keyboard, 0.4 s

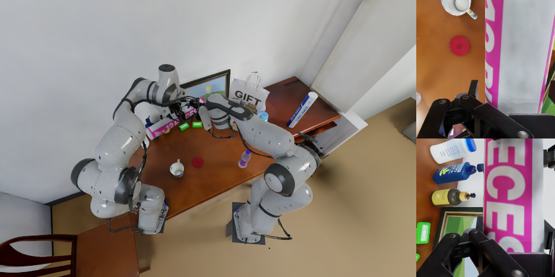R -98 823 707, -82 46 34, -33 -87 38, 66. L -163 822 642, 0 100 1, -65 -1 76, 89. Camera 1244, 2 85 52, 100 -2 0

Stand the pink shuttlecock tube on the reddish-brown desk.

R> x11 L> r2
